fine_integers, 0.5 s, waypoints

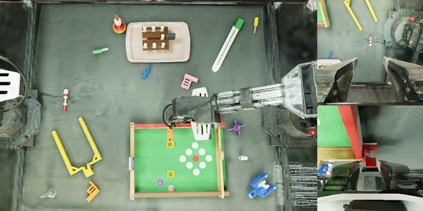R -3 -204 58, 2 -61 -79, 100 2 1, 30. L 3 294 339, 1 0 -100, 0 100 0, 46. Camera -116 -4 858, 18 -2 -98, 0 -100 2
-288,-20358,5832,18279,18557,-6090,2994,290,29378,33861,24,31343,-24,4603

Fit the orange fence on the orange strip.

-37,-19707,18872,23115,14860,-3303,2949,-8160,21088,25397,5154,31993,685,2772
